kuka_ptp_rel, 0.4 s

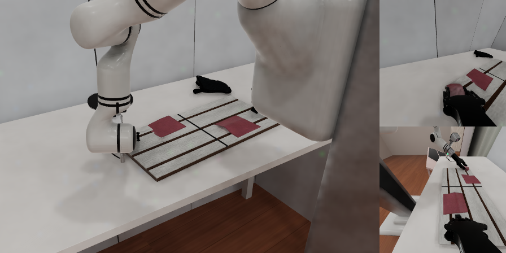R joints 63 91 -69 39 -110 -71 25, 303 -196 44, -4 64 -77, 100 5 0, 0. L joints -51 -100 50 -58 48 65 -5, 420 201 31, 74 -40 -53, -48 -88 0, 48. Camera -374 581 576, 68 -53 -51, -60 -80 1

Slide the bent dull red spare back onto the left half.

R: PTP_REL {A1 -1.93, A2 1.49, A3 0.01, A4 -3.50, A5 0.48, A6 0.31, A7 1.97}
R: GRIP(38.0)
L: GRIP(40.1)
